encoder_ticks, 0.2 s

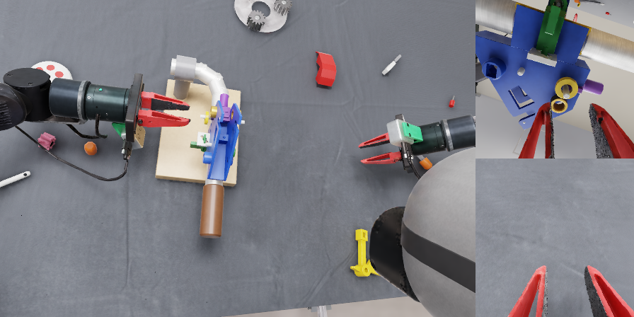R joints 14 115 -70 22 -40 -64, 367 -253 82, 4 71 -70, 100 -6 0, 26. L joints -10 139 -103 -87 61 -76, 416 137 160, -13 -99 3, 95 -13 -29, 27. Camera 153 198 700, 31 -25 -92, -10 -97 24
2206,3356,1247,2295,1593,1325,26,1931,3631,882,1062,2745,1181,27

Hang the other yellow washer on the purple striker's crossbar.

2234,3302,1276,2196,1580,1295,26,1931,3631,882,1061,2745,1181,27
